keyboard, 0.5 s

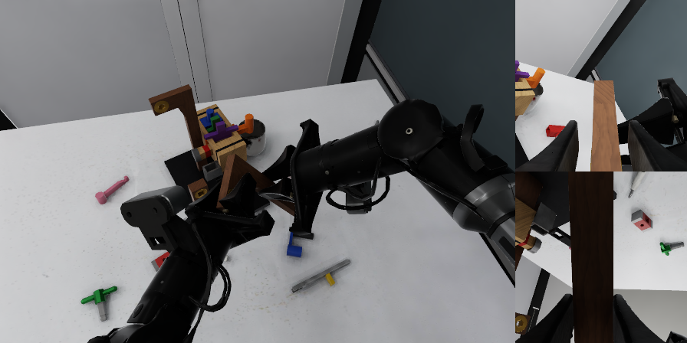R 18 396 257, -67 72 21, -15 15 -98, 24. L -30 360 232, 35 13 93, 79 -58 -21, 35. Camera 646, 0 81 58, 100 0 0

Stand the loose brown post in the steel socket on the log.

R> x24 L> x35
